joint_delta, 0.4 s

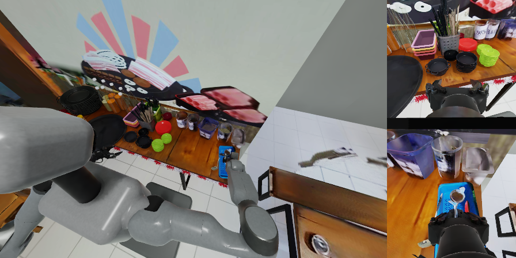R joints 85 12 -150 97 98 -18 1, 522 -473 80, 59 10 -80, 16 -99 0, 9. L joints 116 -70 -72 -136 -24 34 31, 294 344 124, 78 -19 -59, -23 -97 0, 89. Camera 12 -367 1018, 58 20 -79, 33 -95 0

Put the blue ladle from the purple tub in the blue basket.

R463483545495484483506517
